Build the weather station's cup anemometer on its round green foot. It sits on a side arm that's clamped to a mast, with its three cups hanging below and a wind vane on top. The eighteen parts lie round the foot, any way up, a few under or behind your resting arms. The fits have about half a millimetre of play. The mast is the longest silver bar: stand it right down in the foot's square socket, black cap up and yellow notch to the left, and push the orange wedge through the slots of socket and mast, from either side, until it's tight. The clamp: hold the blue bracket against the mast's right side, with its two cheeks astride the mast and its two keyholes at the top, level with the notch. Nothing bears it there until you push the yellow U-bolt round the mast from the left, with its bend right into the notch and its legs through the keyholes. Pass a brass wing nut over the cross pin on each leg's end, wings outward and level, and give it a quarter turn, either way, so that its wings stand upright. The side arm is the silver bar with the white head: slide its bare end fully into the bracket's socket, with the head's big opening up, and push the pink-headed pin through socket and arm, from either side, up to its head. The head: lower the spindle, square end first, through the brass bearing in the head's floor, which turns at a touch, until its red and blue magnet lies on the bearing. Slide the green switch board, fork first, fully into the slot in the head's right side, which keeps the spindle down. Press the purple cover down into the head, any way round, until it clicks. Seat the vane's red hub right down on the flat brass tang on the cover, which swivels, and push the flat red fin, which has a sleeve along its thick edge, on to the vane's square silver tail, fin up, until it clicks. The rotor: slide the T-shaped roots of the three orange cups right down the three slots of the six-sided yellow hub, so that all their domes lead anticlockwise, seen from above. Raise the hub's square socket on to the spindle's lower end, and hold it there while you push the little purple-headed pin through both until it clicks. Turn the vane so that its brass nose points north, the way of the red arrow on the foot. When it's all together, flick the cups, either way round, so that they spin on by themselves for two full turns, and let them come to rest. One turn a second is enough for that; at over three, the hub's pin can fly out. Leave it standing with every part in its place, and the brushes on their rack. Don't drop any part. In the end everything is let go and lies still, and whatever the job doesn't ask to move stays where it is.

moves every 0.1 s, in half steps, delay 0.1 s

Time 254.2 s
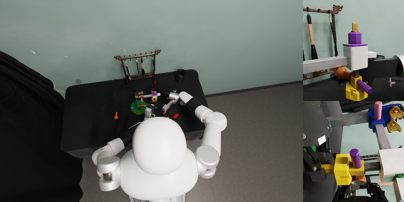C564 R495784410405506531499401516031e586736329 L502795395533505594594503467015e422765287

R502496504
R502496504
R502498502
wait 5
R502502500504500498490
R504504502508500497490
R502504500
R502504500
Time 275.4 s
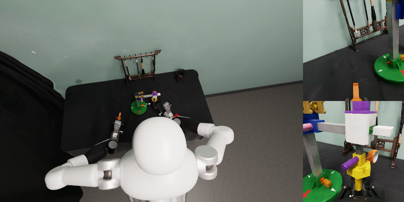C564 R498796395436504577577503564014e599749313 L433800359503534594595529486031e381731258

L590474504525522540490
L589472512527522540490
L585468520529522540490
L584470526527522540490
L584468536527522542490
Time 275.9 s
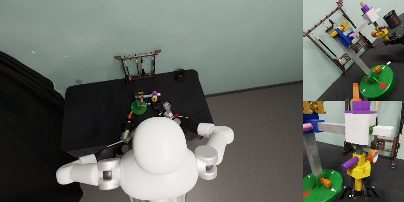C564 R498796395436504577577503564014e599749313 L455793361514513598572567481031e387742263

L585466540529522542490
L583466548529522540490
L583466554529522540490e527510572
L582464562529522542490e528500582
L584460568531524544490
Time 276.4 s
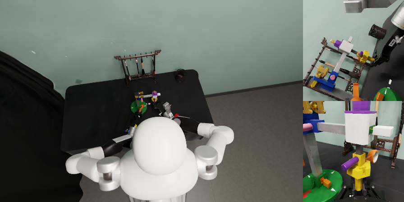C564 R498796395436504577577503564014e599749313 L475786372532498595537592490031e394748276

L568464565526520536490
L552472562520514527490
L535492540513508515490
L522506524508504507490
L514508507
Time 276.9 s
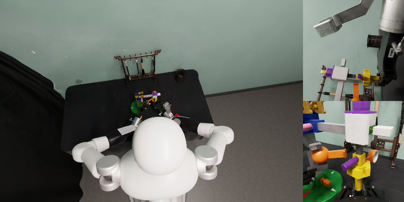C564 R498796395436504577577503564014e599749313 L488782385545492589512599503031e400747290

L508498503
L504496500
L504496500
L504496500
L504496500
hold
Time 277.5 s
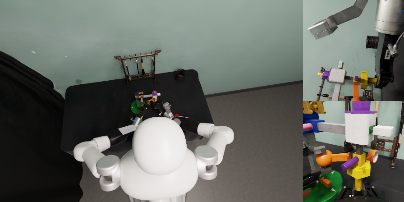C564 R498796395436504577577503564014e599749313 L490783385546492588511599503031e402748291

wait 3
L500502500498498500490
L500506502498496498490
L500506502
L498504500
hold
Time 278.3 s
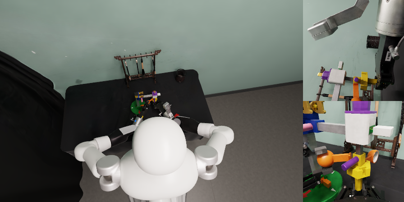C564 R498796395436504577577503564014e599749313 L490783385545492589512599503031e402749291

hold
L498502500
L498502500
L498504500
L498506502498500500490
L500506502
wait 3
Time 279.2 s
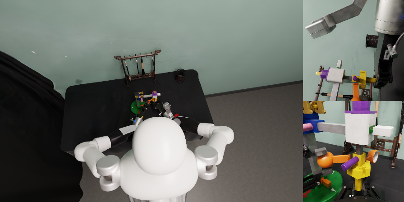C564 R498796395436504577577503564014e599749313 L490784385545492589512599502031e402749291

hold
L502500498
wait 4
L502504500500502500490
L502508500
L500508500
L500506498
L500504498
L500504498
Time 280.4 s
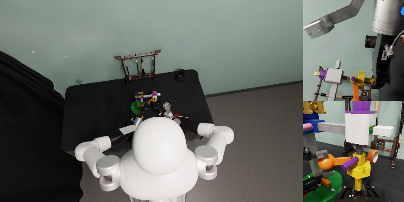C564 R498796395436504577577503564014e599749313 L490785386545492589513599502031e403749291

L502504498
hold
hold
L500504500498500506490
L502504500495502510490
L502504500493502514490
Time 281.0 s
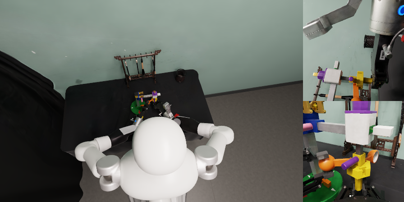C564 R498797395436504577577503564014e599749313 L490786386545494589510599501031e403749292

L502506500491500515490
L500510500493500510490
L500512498
L500510498
L500508500
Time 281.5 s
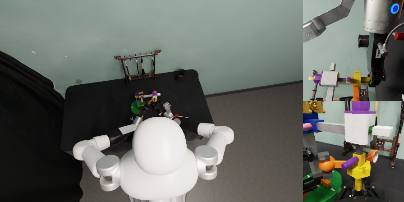C564 R499797395436504577577503564014e599749313 L490786386546501589503600498031e401746293

L500508500
L500506500
L500504498
L500504498
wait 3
R498500500500500500514 L500502500498500500514
R498500500500500500508 L500502500498500500510
R498500500500500500506 L500500500500500500508
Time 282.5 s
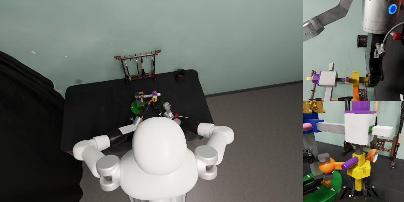C564 R498797395436504577577503564019e599749313 L490788385546502589502600496036e401746293

L500490504
L500492504
L500494504
R511492491 L493494489
R517486483 L488494477
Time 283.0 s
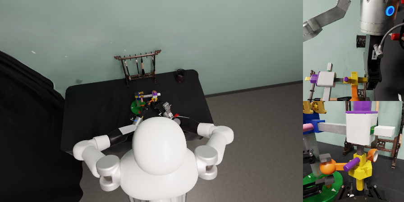C564 R498796395436504577577503564022e599749313 L490787385546502589503600496040e401746292

R519488485 L484500477
R517492487 L485502481
R515492487 L487502483
R513494489 L489502485
R511496491 L491502487
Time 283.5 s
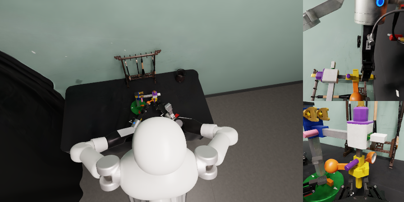C564 R501793391436503577577503564022e603747311 L488787380546502589503600497040e398745290

R511496491 L491500487502502502500
R511496489 L489502485
R511496491 L489502487
R508500495 L494500494
R504502498
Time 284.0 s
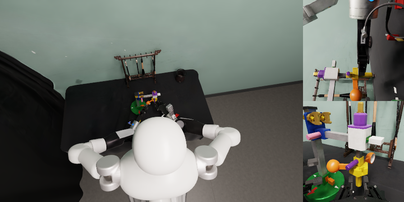C564 R503791389436503577577503564022e606745310 L486787377547501588502600497040e396744288

R502504498
R502504498
R502504498
R502504498
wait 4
R506504502498488496508
R510506503496476494508
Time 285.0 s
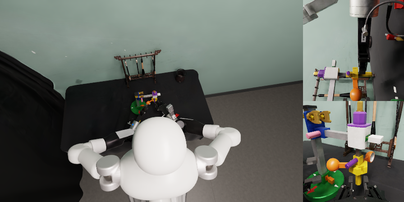C564 R503792388434504575575503566023e607744310 L486787377547501588502600497040e396744288

R523508514495464488505
R525512514491454483500
R531510520493454481500
R529506520495456484500
R521502517497470490500
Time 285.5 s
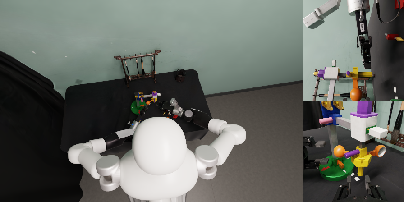C564 R507795388412518544545502589029e610737312 L486787377547501588502600497040e396744288

R509500515498484494500
R500500506498492496500
R500498504
hold
hold
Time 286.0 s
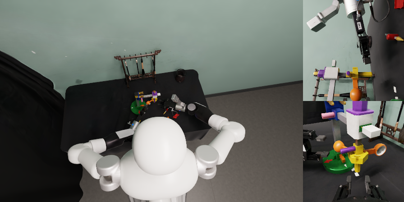C564 R509796390409523534535501594029e608735316 L486787377547501588502600497040e396744288

hold
R479504509
R465508514
R465506512
R475504510502502502500
R477504510
R478504506
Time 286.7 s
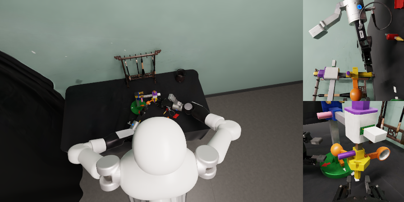C564 R503797392409522534536501593029e604737318 L486787377547501588502600497040e396744288

R481504507
R490502505
R490502505
R487502507
R485502507
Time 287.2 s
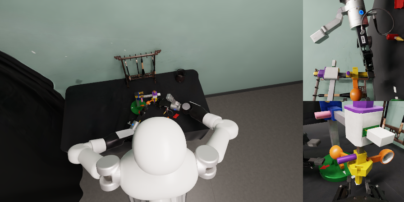C564 R500798393409522534536501593029e601738320 L486787377547501588502600497040e396744288

R487502507
R494500506500500500470
R496500504500500500470
R498498502500500500482
R498498502500500500486
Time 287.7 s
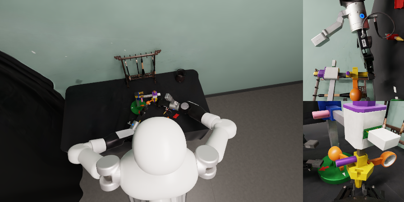C564 R498799394409522534535501594015e600739320 L486787377547501588502600497040e396744288

R500498502500500500486
R500498502500500500486
R500498502500506500490
R500498502500512500490
R500500498500522500490
R502500498500528500490
R502500496500532500490
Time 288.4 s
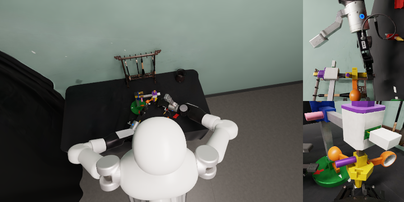C564 R498799395414523546547501588015e601739319 L486787377547501588502600497040e396744288

R502500496500534500490
R500502494498532502490
R500502496500532502490
R500500498500534500490
R498500496498534500490
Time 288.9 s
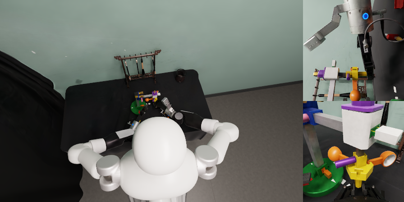C564 R499799396432522570572500570015e602742316 L486787377547501588502600497040e396744288

R498500496500534500490e479536489
R498500498500534500490e473540488
R496500496498532502490
R496500496500530502490
R496500498500522502490
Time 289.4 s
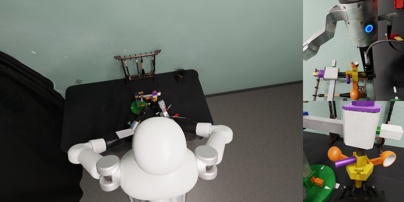C564 R500799396457523587590499544015e597749314 L486787377547501588502600497040e396744288

R496500498500514502490
R500500500500506500490
hold
hold
hold
